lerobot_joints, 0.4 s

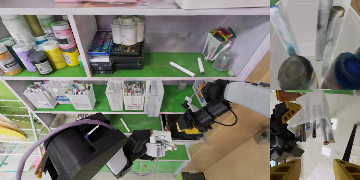R joints -8 109 78 -67 -29 -14, 325 -201 131, -5 50 -86, 7 -86 -50, 40. L joints -43 130 43 54 6 53, 332 -81 -1, 55 -63 -54, -76 -12 -64, 76. Camera 61 3 605, 73 1 -68, 1 -100 0
{"right_j1.pos": -7.7, "right_j2.pos": 108.7, "right_j3.pos": 78.3, "right_j4.pos": -67.3, "right_j5.pos": -28.7, "right_j6.pos": -14.4, "right_grip.pos": 42, "left_j1.pos": -42.5, "left_j2.pos": 130.1, "left_j3.pos": 42.7, "left_j4.pos": 54.1, "left_j5.pos": 5.7, "left_j6.pos": 52.6, "left_grip.pos": 81}

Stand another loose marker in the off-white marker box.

{"right_j1.pos": -14.6, "right_j2.pos": 101.6, "right_j3.pos": 92.0, "right_j4.pos": -59.4, "right_j5.pos": -34.9, "right_j6.pos": -31.5, "right_grip.pos": 43, "left_j1.pos": -42.5, "left_j2.pos": 130.1, "left_j3.pos": 42.7, "left_j4.pos": 54.1, "left_j5.pos": 5.7, "left_j6.pos": 52.6, "left_grip.pos": 36}
